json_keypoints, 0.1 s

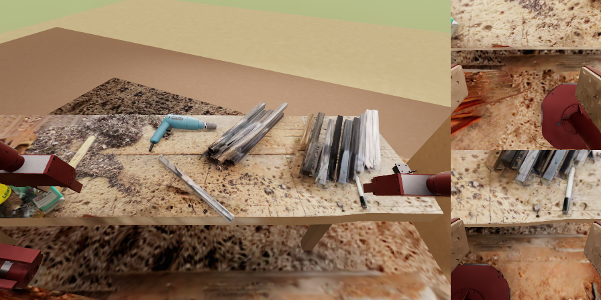R 451 -413 264, 53 1 -85, -2 -100 -2, 74. L 447 417 270, 28 0 -96, -1 -100 0, 74. Base. Camera 129 0 728, 70 0 -71, 0 -100 1
{"right": {"points": [387.3, -413.3, 365.5, 451.6, -365.6, 264.5, 450.0, -459.6, 262.8]}, "left": {"points": [413.8, 416.9, 385.2, 446.6, 370.1, 269.7, 447.4, 464.1, 270.1]}, "base": [0.0, 0.0, 0.000]}

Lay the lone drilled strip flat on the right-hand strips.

{"right": {"points": [387.0, -413.0, 365.3, 451.3, -365.4, 264.3, 449.7, -459.4, 262.7]}, "left": {"points": [413.8, 417.0, 385.2, 446.5, 370.1, 269.7, 447.5, 464.1, 270.1]}, "base": [9.7, 1.3, 0.013]}
